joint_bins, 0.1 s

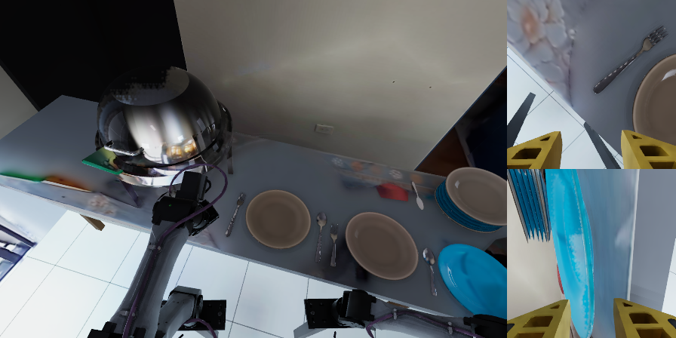R joints -116 143 100 -59 -69 -13, -42 -680 22, 87 -33 -35, -34 11 -94, 24. L joints -9 60 61 -67 0 -46, 225 193 190, 40 -6 -91, 53 -80 29, 36. Camera -115 68 850, 63 -3 -77, -2 -100 3

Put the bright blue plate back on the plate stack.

129 127 127 131 128 131 63 128 128 128 128 128 128 99
